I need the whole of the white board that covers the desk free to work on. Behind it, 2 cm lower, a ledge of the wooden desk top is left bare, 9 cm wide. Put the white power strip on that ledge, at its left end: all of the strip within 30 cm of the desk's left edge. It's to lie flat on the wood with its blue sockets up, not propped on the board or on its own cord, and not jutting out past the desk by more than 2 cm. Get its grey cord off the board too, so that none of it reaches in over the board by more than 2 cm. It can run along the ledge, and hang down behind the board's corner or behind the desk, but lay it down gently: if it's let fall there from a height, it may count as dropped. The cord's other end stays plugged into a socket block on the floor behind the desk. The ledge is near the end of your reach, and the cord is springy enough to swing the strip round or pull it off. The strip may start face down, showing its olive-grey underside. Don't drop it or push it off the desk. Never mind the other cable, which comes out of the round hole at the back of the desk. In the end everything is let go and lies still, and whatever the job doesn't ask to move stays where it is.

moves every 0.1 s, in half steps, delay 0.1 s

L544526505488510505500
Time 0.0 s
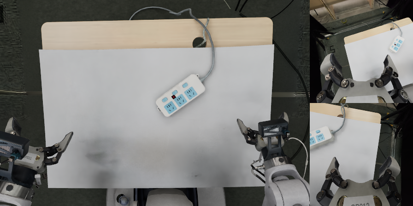C597 R577701217487561578598497518127e589694097 L433652221522556580596502473127e405663108

L590554508473520512500
L611564512467524516500e469446580
L611562514469524516500e480444591
L605566511469524518500
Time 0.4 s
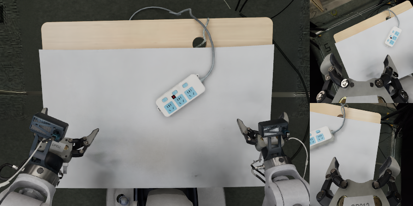C597 R577701217487561578598497518127e589694097 L450662223526571566592502461127e403658120

L612566510469526516500
L613562514471524516500e551482608
L611560514471524518500e555468608
L605560511473524520500
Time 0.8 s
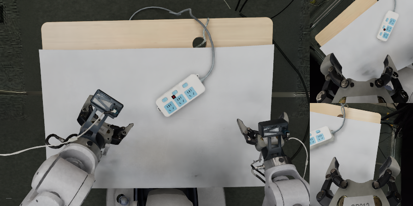C597 R577701217487561578598497518127e589694097 L473676225526586543584502445127e410653140

L603558511475524520500
L600560511474522522493e576440595
L595560512474522524493e592438590
L595558514476522526491
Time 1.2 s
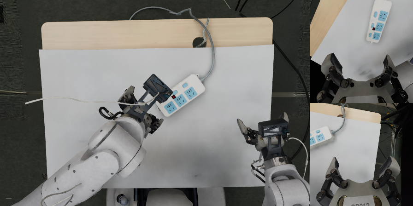C597 R577701217487561578598497518127e589694097 L495689226519596521573501432123e425645159

L595558516478520525495
L595558512478520525493
L593558512476520524495e687454527
L551534511487510515500
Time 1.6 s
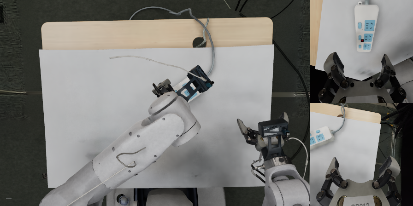C597 R577701217487561578598497518127e589694097 L515702228505600503561499420114e451637171

L509510509497500508500
L491500507
hold
hold
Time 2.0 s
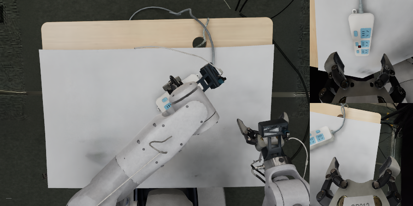C597 R577701217487561578598497518127e589694097 L519704229500600499559499419113e464634172

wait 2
L502540498500502500493
L504580498500502500493
L503584492498500502491
L498564494498500502494
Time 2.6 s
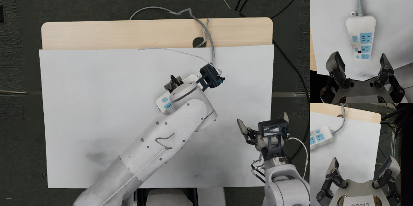C597 R577701217487561578598497518127e589694097 L520713229500600500558500418106e467637170

L498552498500500500492
L498550498500498500494
L498530498500498500460
L498510498500500500460
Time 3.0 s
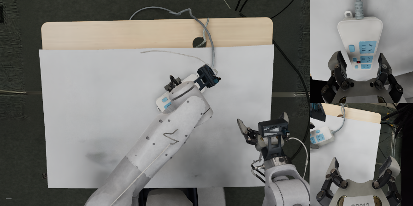C597 R577701217487561578598497518127e589694097 L520723229500600499558499419092e472640168

L500502502500500500471e502492502
L500502502500500500480e504490502
L498502502502500502480
L498500500500500500480
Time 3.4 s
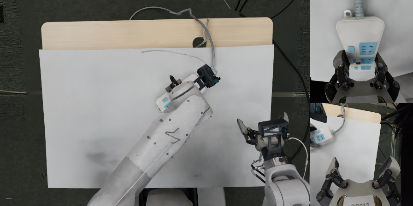C597 R577701217487561578598497518127e589694097 L520724229500600500558500419077e473639169

hold
hold
hold
hold
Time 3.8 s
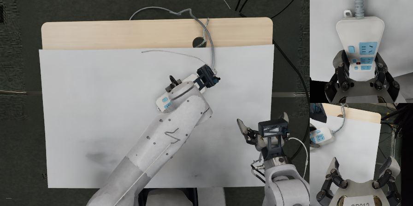C597 R577701217487561578598497518127e589694097 L520724229500600499558499419077e472639169

L500462500
L498424500
L475414518508508501490
L450426529516514503490
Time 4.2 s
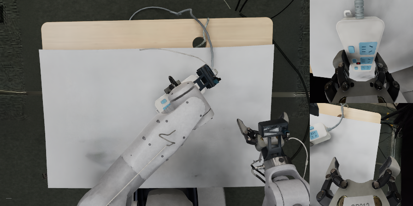C597 R577701217487561578598497518127e589694097 L519716229499600499558500418077e466637170

L417458536520516505490
L405478540522520505490e403466505
L397490541522520507490e406466500
L391488543523520510490
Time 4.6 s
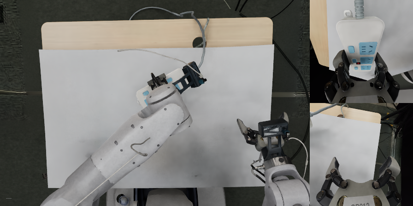C597 R577701217487561578598497518127e589694097 L502708236497599513547513413077e448632172

L395488541524520508490
L397488539522520507490
L399488539522520507490
L397488541522520507490
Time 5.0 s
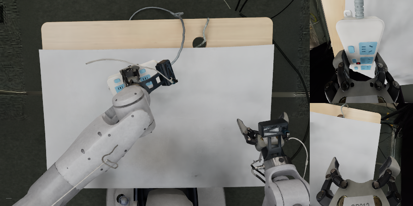C597 R577701217487561578598497518127e589694097 L481707244494595530533530410077e431628169

L401492547522518507490
L404494556522518507490
L420500557518516505490
L430502559516512505490
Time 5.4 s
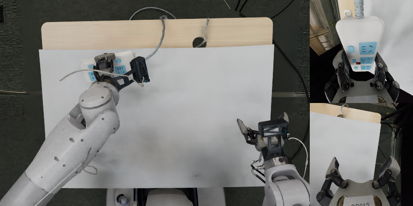C597 R577701217487561578598497518127e589694097 L461706254495589545518545412077e421626165

L442506564514512505490
L446512564514510505490e518520505
L449514569514510505490e527524510
L453516569512510503490
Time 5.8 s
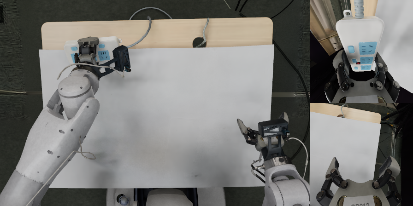C597 R577701217487561578598497518127e589694097 L450708267497584554508554416077e423628165

L460518559512506505490
L463524548510504505490
L480532527506502502490
L489536511
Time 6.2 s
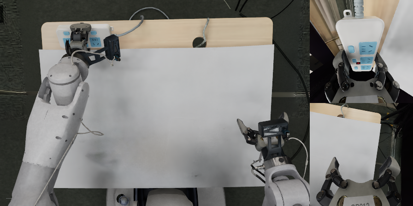C597 R577701217487561578598497518127e589694097 L443714278498580560502560420077e431632168

L498522504
L500504502
L500494504
L500494504
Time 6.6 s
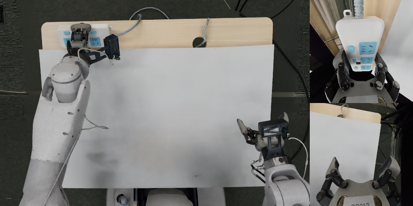C597 R577701217487561578598497518127e589694097 L442718278498580560502560420077e436635168

L500494504
L500494504
L500494504
L502496504
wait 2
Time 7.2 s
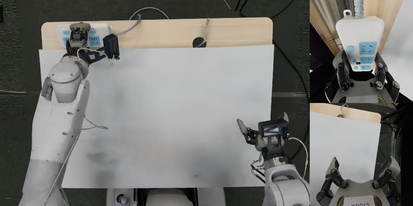C597 R577701217487561578598497518127e589694097 L442717278497580560502561420077e435635168

hold
hold
L482498495502510500490
L463498487504516500490
L445504486502514500490
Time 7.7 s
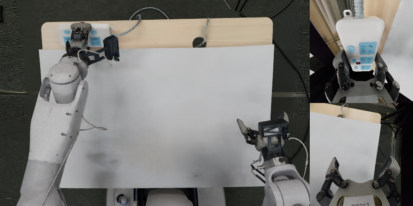C597 R577701217487561578598497518127e589694097 L441717278501579562499562421077e434635168

L453508489502512500490
L466512496500506502490
L470518496
L486512499
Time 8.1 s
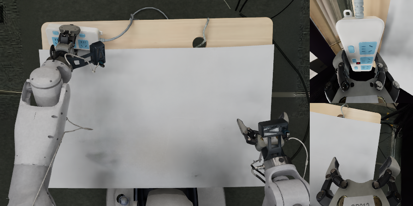C597 R577701217487561578598497518127e589694097 L433718277505578563493563422077e429635166

L494508498
L498504498
L498504496
L498506496
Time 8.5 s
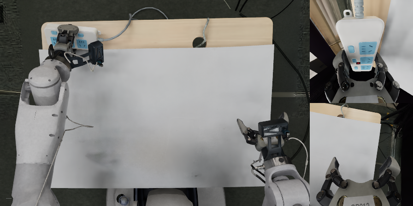C597 R577701217487561578598497518127e589694097 L432718277505578562493563422077e431636167

L498504498
L496504498
hold
hold
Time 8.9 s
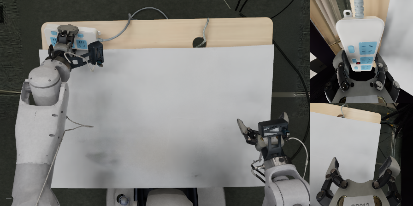C597 R577701217487561578598497518127e589694097 L431719277505578562493562422077e431636167

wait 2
L502498502500500498514
L502496504500500498511
L500496506500500500510
L500496504
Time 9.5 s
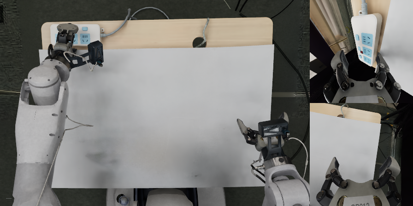C597 R577701217487561578598497518127e589694097 L432718277506578562493563422086e431636167

L499482490500500502505
L498466476
L499452462500500498505
L503450452
